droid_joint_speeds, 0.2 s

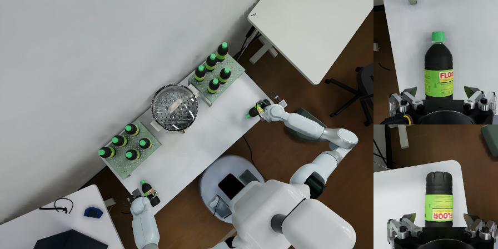R joints -79 23 30 109 144 29 75, 339 -489 103, 14 -23 -96, -98 13 -17, 89. L joints -56 -38 137 -87 -121 38 -1, 418 454 96, 0 0 -100, -14 -99 0, 90. Camera 461 86 1594, 9 -8 -99, -67 -74 0

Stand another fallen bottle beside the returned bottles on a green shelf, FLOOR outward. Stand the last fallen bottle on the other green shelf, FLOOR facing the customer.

[0.10, 0.07, -0.15, -0.11, -0.05, -0.03, -0.08, 0.00, -0.07, -0.13, 0.00, -0.28, -0.35, -0.08, -0.69, 0.00]
